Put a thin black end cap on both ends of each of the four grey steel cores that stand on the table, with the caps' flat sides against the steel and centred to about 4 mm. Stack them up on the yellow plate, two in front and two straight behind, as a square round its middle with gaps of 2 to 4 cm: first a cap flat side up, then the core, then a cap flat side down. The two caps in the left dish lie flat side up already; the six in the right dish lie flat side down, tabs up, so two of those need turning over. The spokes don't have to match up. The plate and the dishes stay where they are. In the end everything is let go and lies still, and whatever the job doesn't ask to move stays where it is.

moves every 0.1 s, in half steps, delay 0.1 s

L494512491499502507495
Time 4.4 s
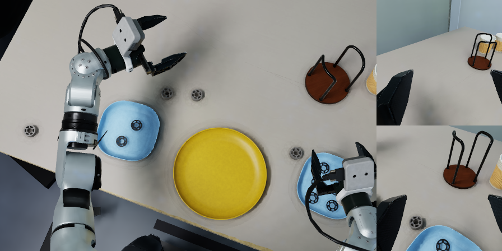C573 R575725305488533594599493516082e559718224 L499704356589510544545498410082e455700289

L487524484494504513495
L473546466490508528485
L462560453487510538487
L453576437485514549478
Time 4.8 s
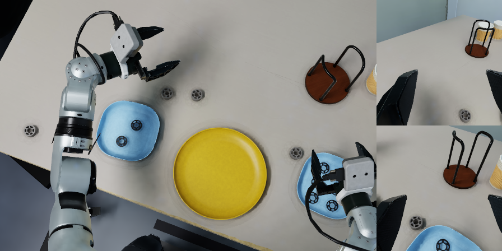C573 R575725305488533594599493516082e559718224 L496711352589521541542498409070e452702287

L451584432483516554484
L447590429482516557478
L445590429480514558485
L450584434482512552492
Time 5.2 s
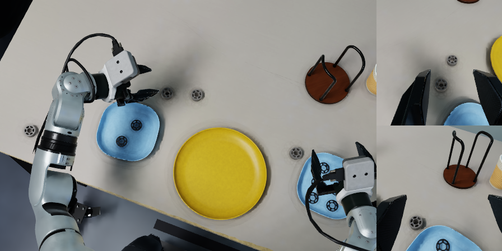C573 R575725305488533594599493516082e559718224 L487727339580553528533501406042e443706282

L452578440483512548500
L457564453486510540500
L462554464490506534500
L471536477494502522500
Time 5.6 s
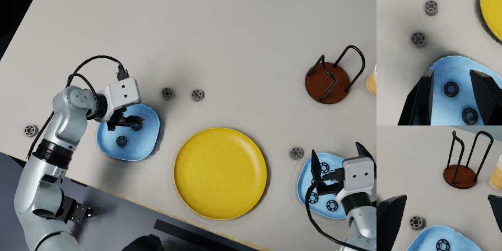C573 R575725305488533594599493516082e559718224 L479741328564576516525499403038e438706278

L478522487497500514500
L484508498499498507500
L486502502
L486500503
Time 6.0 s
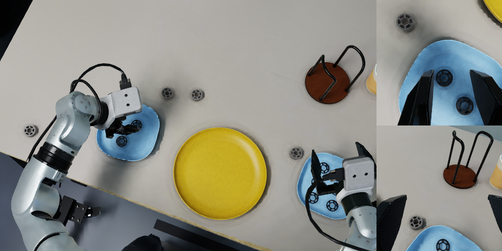C573 R575725305488533594599493516082e559718224 L478745325558580512522498403038e437706277

L487498505
L489498505
L489498505
L491498504
L495498504
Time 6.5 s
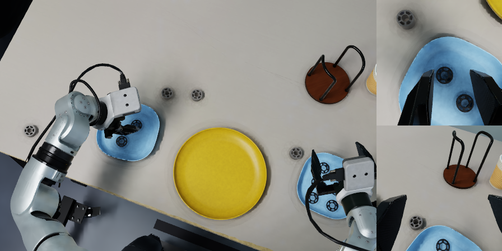C573 R575725305488533594599493516082e559718224 L477745326557581512523498403038e437706277

L497498503
hold
hold
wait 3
L499508503
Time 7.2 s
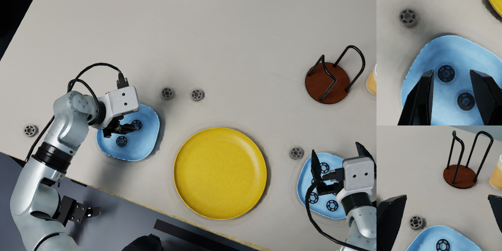C573 R575725305488533594599493516082e559718224 L476745326557581513524499403038e437706277

L499516503
L500532504
L503544503
L502550499
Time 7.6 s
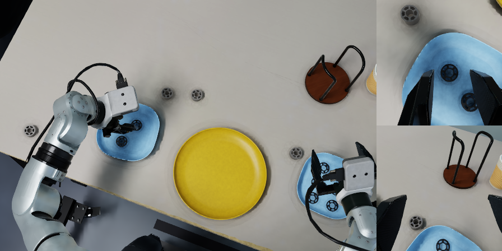C573 R575725305488533594599493516082e559718224 L476748327557581514524499403038e437707277

L501548497
L503538497
L505528496
L505516496
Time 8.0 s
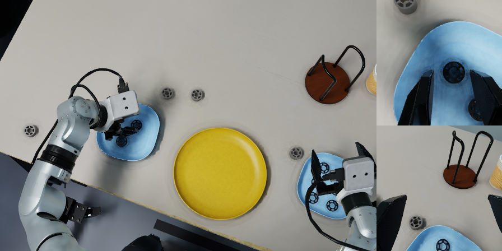C573 R575725305488533594599493516082e559718224 L475754327557581514525499403038e439709277

L505510496
L504506494
L507506495
L507504495
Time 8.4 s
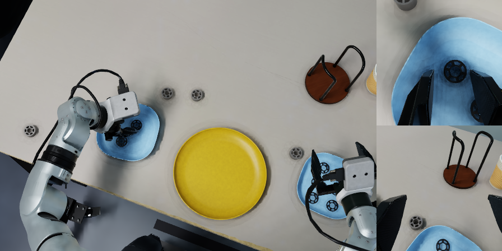C573 R575725305488533594599493516082e559718224 L475755327557581514525499403038e440710277

L507504495
L505504496
L504502498
L504500498
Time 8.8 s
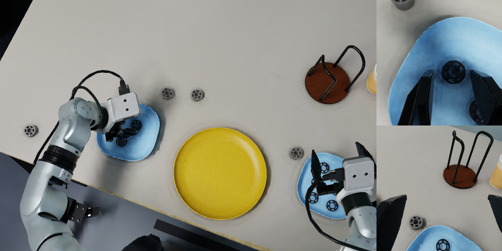C573 R575725305488533594599493516082e559718224 L475756327557581513524499403038e440710277

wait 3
L500500500500500500479
L500500500500500500479
L500500500500500500489
L500500500500500500494
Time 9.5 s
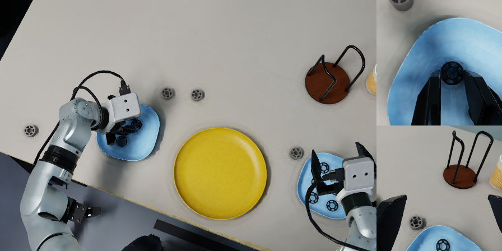C573 R575725305488533594599493516082e559718224 L476756327557581513524499403023e440710277

L502500499500500500494
L500500500500500500494
R499504498496500500500 L500492500500500500504
R498508496493498499500 L500484500
R497518493484496498489 L500472500
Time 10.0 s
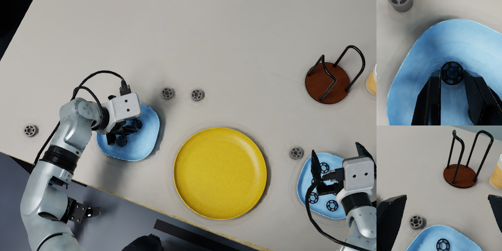C573 R575725304488534593599493516082e559717224 L476756327557581513524499403023e440710277

R495524489479494496489 L498462501
R496534484470494495483 L519454492500500500500
R497542482465494495488 L541450483501502497500
R496546480461494494482 L570458470501504497500
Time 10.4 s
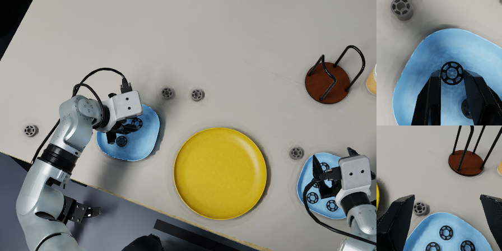C573 R574729303485546587598493520063e561715224 L478750325556582513523499403023e439709277

R495552478457494496487 L587470460502504499500
R497554476457494494482 L606484448500506500500
R497554476457494494487 L613492443501506502500
R498552475459496495493 L613502443501506502500
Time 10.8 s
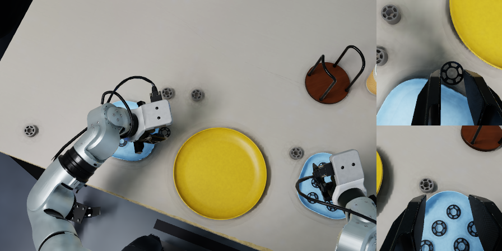C573 R573737299482566573596495527039e563711227 L495745317558581509519498402023e444711279

R501548476461496494500 L607506446502504504500
R504544477465496495500 L597510452502504504500
R505538481470498495500 L587512458502502506500
R506530483474498495500 L569516468502502506500
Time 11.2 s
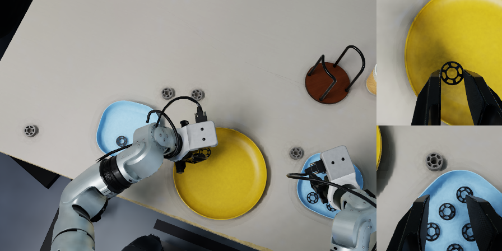C573 R571744296482580557595499532036e563708230 L516745307559580506514497401023e457715280

R504524488479500496500 L555516476
R503518490486500497500 L534514488
R504512494493500499500 L521508494
R506504498 L507504501
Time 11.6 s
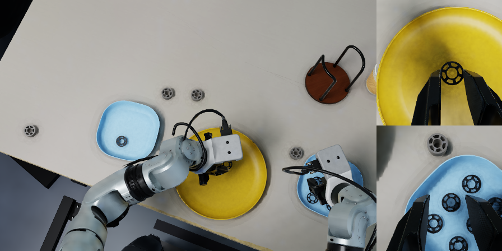C573 R571748294482586547594501533036e563707233 L525748302558581506513497401023e466716279

R504500500 L505500502
R504498500 L503498503
R505498502 L503498503
R503498501 L505498502
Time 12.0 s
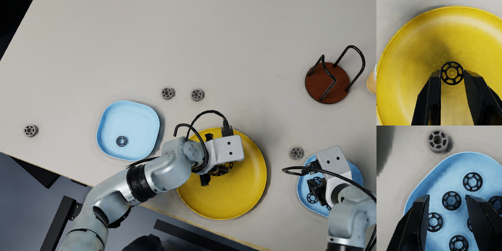C573 R572749294482587546594501534036e563707233 L525749302557582506514498401023e467716278

L505498502
hold
hold
hold
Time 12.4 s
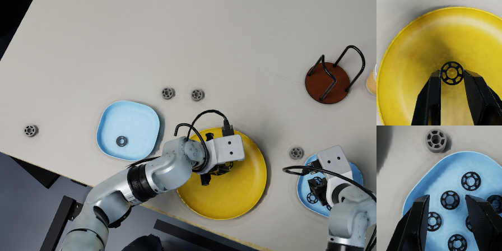C573 R572749294483587546594501533035e563707233 L526748302557582507514499401023e467716279

hold
R503504501 L506500500
R506510500 L513502499
R509522496 L518512501
R512530493 L520522502
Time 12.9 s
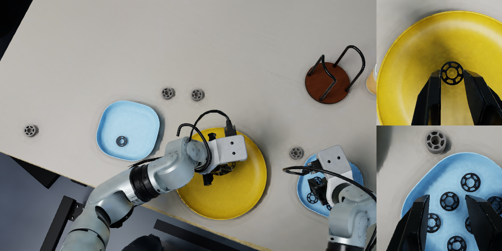C573 R572749294482587547594501534035e563707233 L527749302557582507514499401023e469716278

R509534494 L518530501
R507532497 L512532502
R505526496 L504526500
R505520496 L499522498
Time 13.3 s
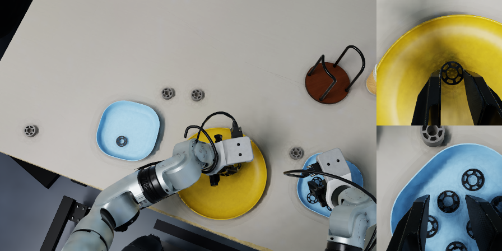C573 R573754294482586547594501534035e562708233 L530753303557582508514499401023e471717277

R502512495 L499512498
R503508497 L498508496
R502506495 L498506496
R503506497 L500504496
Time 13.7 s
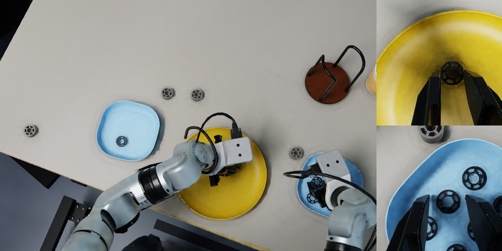C573 R573755294482586547594501534035e562709233 L530755303557582508514500401023e471717276

R501504497 L500504496
R501504497 L498504496
L498504496
L499502498
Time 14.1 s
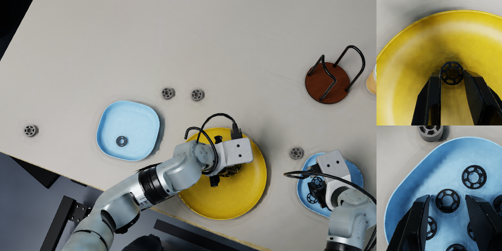C573 R573756293482587547594501534035e562709233 L530755302557582508514499401023e471718276

hold
hold
hold
R499502498498500501480 L500500500500502500514
R499502498500502500480 L500500500500502500514
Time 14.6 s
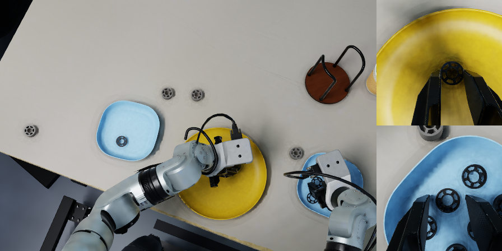C573 R574756293482587547594501534031e562709233 L530755302557582507514499401025e471718276

R500500500500500500490 L500500500500502500509
R500500500500500500493
R500500500500500500493
R500500500500500500493
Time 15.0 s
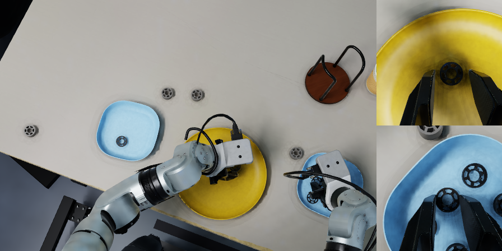C573 R574756293483587547594501533023e562709233 L530755302557582507513499401036e471718276

hold
R500492500 L500490500
R500482500 L500484500
R500470500 L500474500
R499458503 L500466500
R491448499514496503490 L500458496489498494500
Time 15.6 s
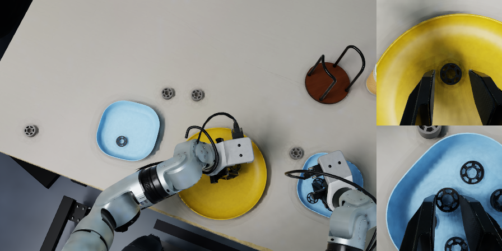C573 R574754292483587546595501532023e563709232 L530752302557582507513500401036e471717277

R483442494525494507490 L503454490478498489500
R468436491544490512490 L506450487461496479500
R459432491557486513490 L507448484451496475500
R448422493573482516490 L507448480435496468500
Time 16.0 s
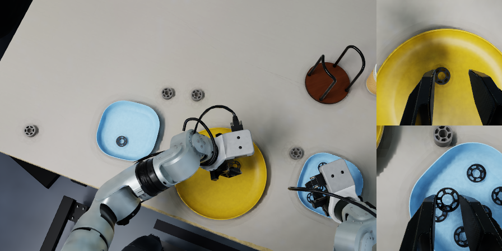C573 R570748289476579556593503536023e564710223 L531744300563578496513484402036e471714280

R445412498585482517490 L509446479429496464500
R442408500592482519490 L510442477424496462500
R440406496594482518490 L512440476421496461500
R439410494593482516490 L512440476421496459500
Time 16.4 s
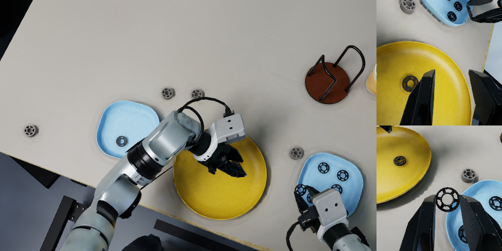C573 R559738286461543581590497544023e557719209 L533736296577556469508443418036e472712282

R437418489591482517490 L512440476421494459500
R442432489582484516490 L512440476426496461500
R445444486574484517490 L512442476431496463500
R448452489564486515490 L509448479439498467500
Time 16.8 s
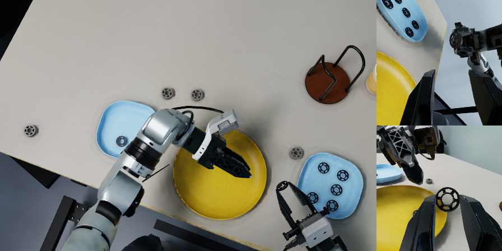C573 R548725286450492586586484549023e546728208 L535727292587520454494413452036e473711282

R451458492557488513490 L508454482444498469500
R457470494545490510490 L506464487454498478500
R464478495535490507490 L504472488462498481500
R475486497522492506490 L501480493475498486500
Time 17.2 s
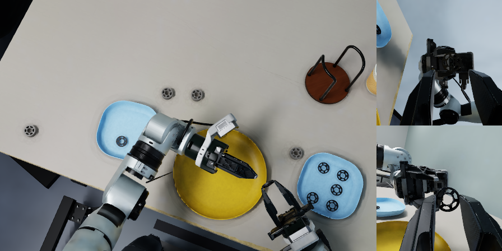C573 R540718285446461575584474547023e539731214 L537720289588492454480404480036e474712280

R481492497515494505490 L500486496484500492500e490502502
R486496497507496501490 L499490498491500495500e490498506
R488498498 L500494496
R491498499 L502492495
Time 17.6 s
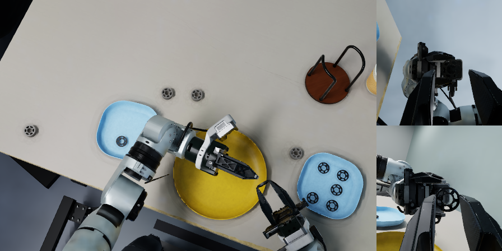C573 R538717285446454571584472546023e537732217 L537718288588484455477404488036e474713280

R491498499 L499496498
R491498499 L499496498
R491498499
R495498498
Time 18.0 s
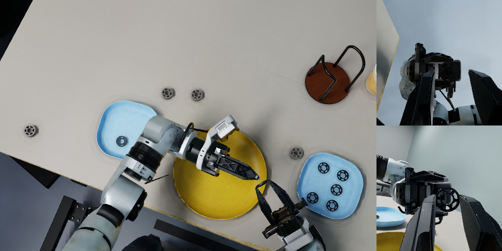C573 R538717285445454570584472547023e537732217 L537718288588483455476404488036e474713280

R497498499
hold
hold
R494498502
R491498504
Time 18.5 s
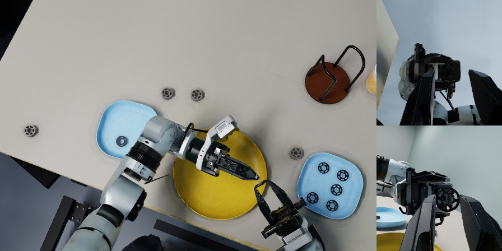C573 R537717285445454570583472547023e537732217 L537717288588483455475404489036e474713280

R489500511
R488502513
R492502512
R494504511
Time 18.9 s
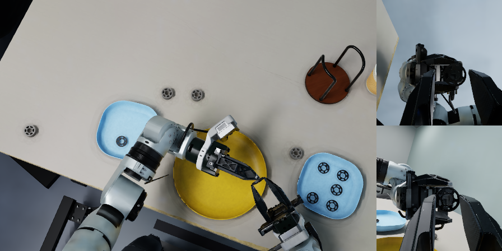C573 R536716286445453569584472547023e536732218 L537717288588483455475404489036e474713280

R497504508
R498504505
R500504504
R500504504
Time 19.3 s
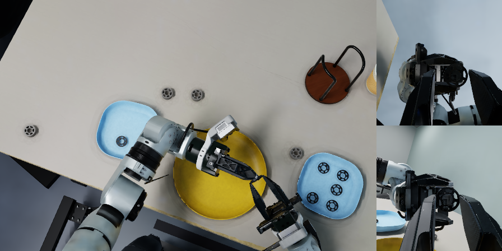C573 R535716287445453569584472547023e536732219 L537717288588483455475404489036e474713280

R499504503
R499504503
hold
hold
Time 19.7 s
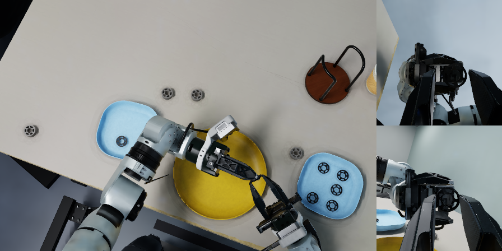C573 R535716288445454569583472547023e536732219 L537717288588483455475404489036e474713280

hold
hold
hold
L500500500500500500481
L500500500500500500481
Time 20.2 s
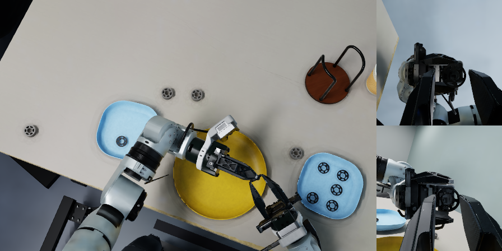C573 R535717288445454570583472547023e536732219 L537717288588483455475404489032e474713280

L500500500500500500490
L500502500501500502494
L500502500500500500494
L500502500500500500494
R500500500500500500514 L500502500500500500504
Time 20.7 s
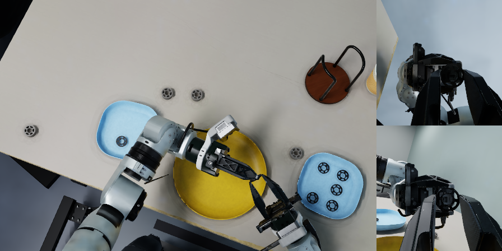C573 R535717288445454570584472547023e536732219 L537717288588482455475404489024e474713280

R500500500500500500513
R500500500500500500508
hold
hold
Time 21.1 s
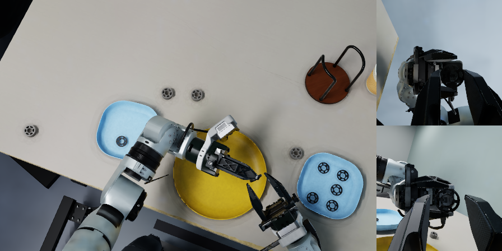C573 R535717288445454570584472547034e536732219 L537717288588483455475404489024e474713280

hold
R502500495 L498500501
R505500491 L499500503
R517506484491502499500 L495506504508502503500
R529510482484504498500 L493512505516502507500
R550520484468510491500 L487522505535506512500
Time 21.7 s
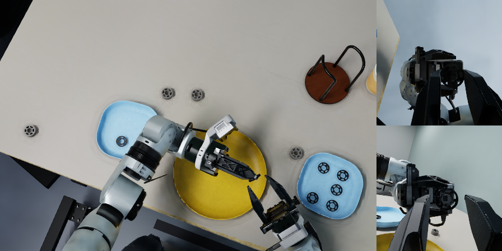C573 R536718286445457571583473548034e537732217 L536719288588485455476404487024e473712281

R563526490456512488500 L484528504547508515500
R576540497439516484500 L482538503565510521500
R581546504430518483500 L480544499573512525500
R589554507423522480500 L478554498580514528500
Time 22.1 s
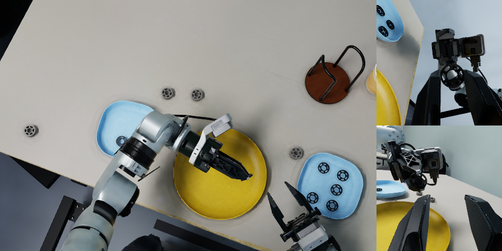C573 R547724285447485584584480550034e545728209 L533725289586509450486409460024e470712282

R593558510417522477500 L476556499583514529500
R595560511417524477500 L476556499586514530500
R595560511417524477500 L477554501587514529500
R591562506421524480500 L478552500582514527500e471504497
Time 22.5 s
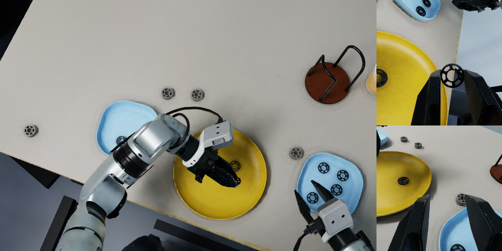C573 R562733287458535584587490548034e557719210 L528735289577548457495438422024e464713282

R591566502422526482500 L479548502577512525500e472504496
R581562497429524486500 L483542500565510521500
R577556493436522485500 L487536499558510520500
R566546488449518486500 L487528505547504515500
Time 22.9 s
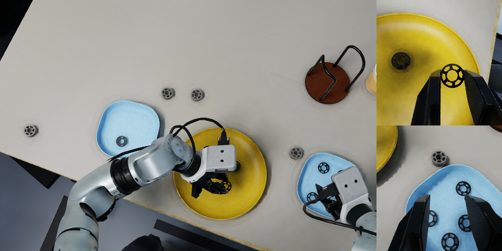C573 R575742291472571565591498541034e565709222 L524744289564573478494476403024e460714281

R557540486459516489500 L488522507539504512500
R536526488474512493500 L492514507526500507500
R529514491483510496500 L495508509517500504500
R519502494492506497500 L497502508510498503500
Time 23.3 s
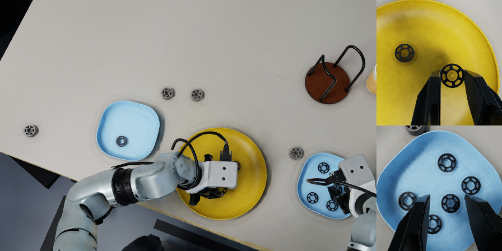C573 R582748290481586548594501535034e565705231 L522749288558581491491496400024e459715280

R514498498 L499498507506498500500
R511494500 L499496509
R510490503 L502496510
R508488503 L502496510
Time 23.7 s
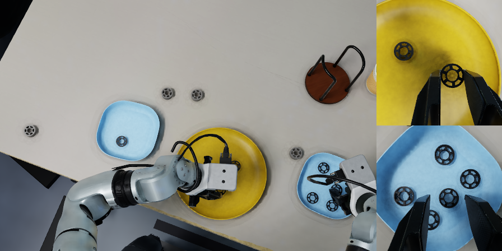C573 R583750289482587545594502534034e565704232 L522749288557582493491498400024e459715280

R508488503 L501496508
R507492501 L500496506
R507492501
R504496500
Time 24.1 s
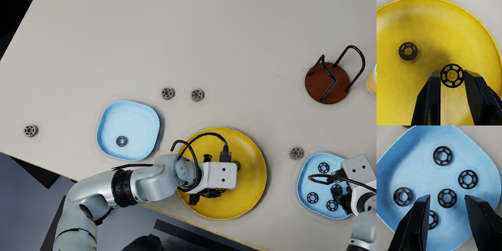C573 R583749289483587546594501533034e565704233 L522749289558582495492499400024e459715280

R504498500
hold
hold
hold
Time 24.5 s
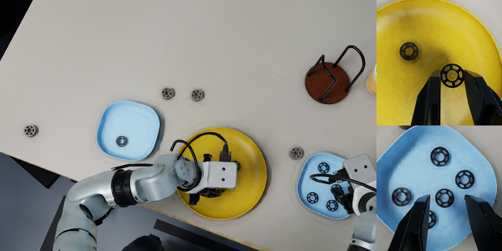C573 R584748289483587547594501533034e565704233 L522749289558581495492499400024e459715280

hold
R499506498 L506502498
R499512498 L510504498
R498522496 L514514498
R497532497 L519524499
R495534498 L517530500
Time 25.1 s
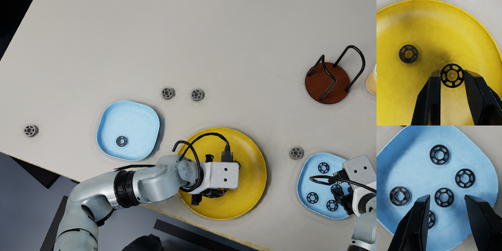C573 R584750289483587547594500533034e565704233 L523750289558581495493499400024e460716279

R497534499 L512534497
R499528498 L507528495
R498522496 L503522497
R498512496 L503512497
